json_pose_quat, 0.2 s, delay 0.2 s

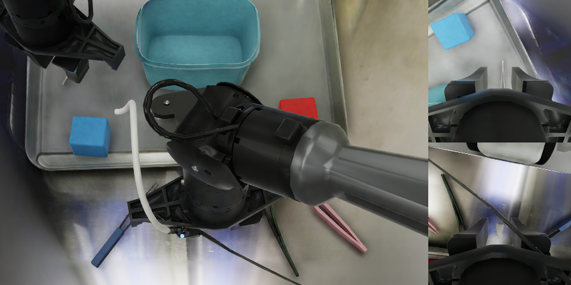R 200 -20 28, 0 0 -100, -17 99 0, 33. L 376 142 57, 2 -1 -100, 45 89 0, 32. Camera -4 2 713, 39 -3 -92, -3 -100 3
{"right": {"position": [0.200, -0.020, 0.028], "rotation": [0.002, 0.086, -0.996, 0.001], "gripper": 0.033}, "left": {"position": [0.376, 0.142, 0.057], "rotation": [0.011, 0.233, 0.972, -0.005], "gripper": 0.032}}

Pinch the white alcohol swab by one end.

{"right": {"position": [0.200, -0.019, 0.014], "rotation": [0.002, 0.085, -0.996, -0.002], "gripper": 0.032}, "left": {"position": [0.376, 0.143, 0.057]}}
